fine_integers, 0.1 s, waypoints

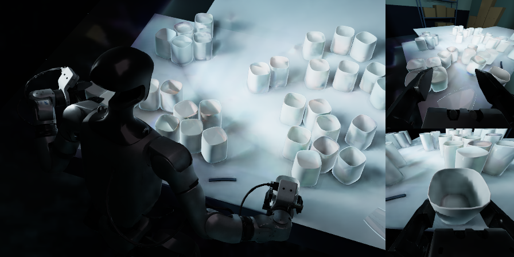R 258 -347 53, 86 30 -41, 32 -95 -2, 71. L 158 281 190, 89 -37 -26, -37 -93 4, 80. Camera -559 -606 1220, 55 40 -74, 58 -81 0
25765,-34682,5283,-24569,-3974,-15836,7130,15838,28059,19017,22712,-3959,17233,7980

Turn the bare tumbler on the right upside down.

26101,-34867,6804,-24390,-3828,-16128,3053,15837,28061,19018,22714,-3960,17232,7980
